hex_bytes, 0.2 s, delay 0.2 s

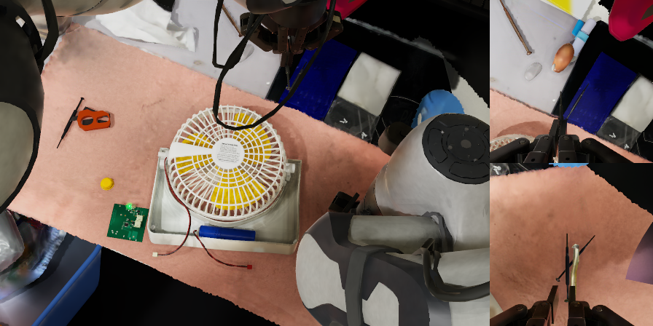R 195 838 195, 0 100 0, 85 0 -52, 16. L 87 778 439, 1 100 -6, 100 -1 5, 4. Camera 867, 4 94 34, 100 -4 0

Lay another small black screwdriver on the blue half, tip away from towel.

8058007FF800800800D1280F85B8C081A80B98BFFF
